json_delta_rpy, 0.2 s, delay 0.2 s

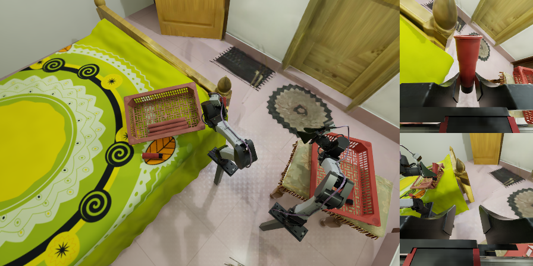R 389 11 239, 21 98 -1, 94 -20 -26, 61. L 189 444 199, 91 25 -34, 39 -80 45, 34. Camera -429 23 1220, 34 35 -87, 72 -70 0

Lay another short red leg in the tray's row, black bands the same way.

{"right": {"position": {"x": -8.0, "y": 15.9, "z": 3.0}, "rotation": {"roll": 1.0, "pitch": -0.3, "yaw": 2.2}}, "left": {"position": {"x": 34.3, "y": -43.6, "z": 0.5}, "rotation": {"roll": 3.7, "pitch": -4.1, "yaw": -10.1}, "grip": 0.00}}
